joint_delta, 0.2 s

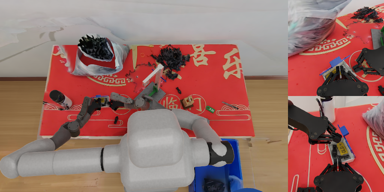R joints 30 5 -71 -74 23 18 14, 344 259 56, 20 87 -45, 98 -22 2, 3. L joints 3 92 56 -112 -65 -27 3, 362 310 91, 79 -42 -45, -47 -88 1, 3. Camera 0 44 1200, 32 -1 -95, -5 -100 0

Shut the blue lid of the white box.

R470577516404505510474499 L506500506501508489505499
